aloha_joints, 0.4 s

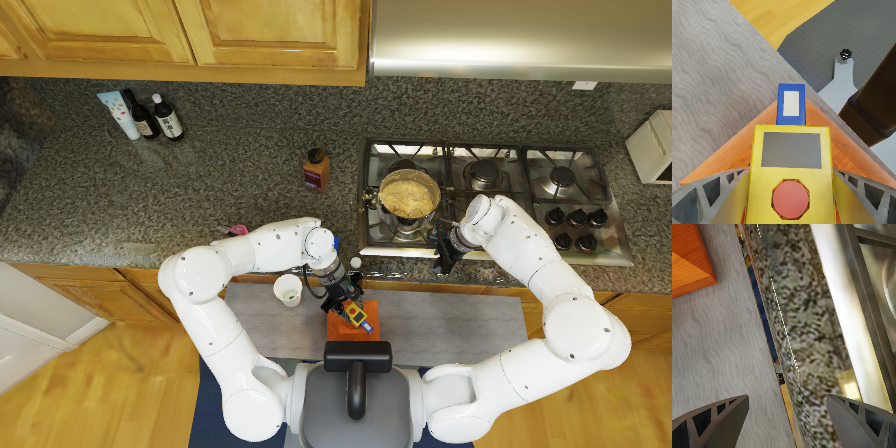R joints 71 -49 -79 -101 72 24 59, 401 -240 135, 8 24 -97, 95 -30 0, 42. L joints -44 -63 51 -109 -66 -9 -57, 258 -9 60, -37 -40 -84, -73 68 0, 44. Camera -99 27 1172, 51 2 -86, 2 -100 -1
[-0.772, -1.099, 0.882, -1.902, -1.154, -0.149, -0.995, 0.52, 1.236, -0.857, -1.385, -1.768, 1.263, 0.428, 1.024, 0.50]

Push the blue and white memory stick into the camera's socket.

[-0.755, -1.095, 0.890, -1.903, -1.144, -0.163, -0.982, 0.00, 1.236, -0.857, -1.385, -1.768, 1.263, 0.428, 1.024, 0.50]
